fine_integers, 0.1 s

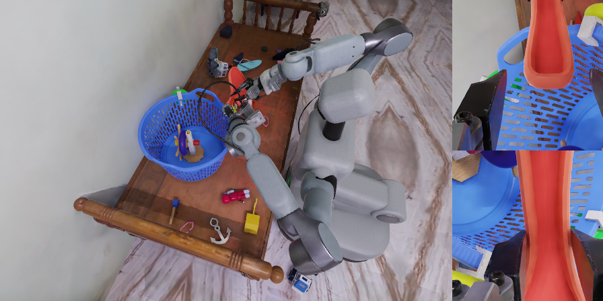R 436 -71 413, 75 16 -64, 66 -15 74, 27. L 426 28 444, 41 -76 -50, -65 14 -75, 48. Camera 241 638 1180, 16 -49 -86, -95 -31 0
43604,-7079,41334,18424,17053,10143,2652,42612,2778,44391,13260,-23514,15669,4831

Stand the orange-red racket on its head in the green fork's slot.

43617,-7072,41353,18428,17069,10140,0,42873,2049,43860,13220,-23536,15624,4824
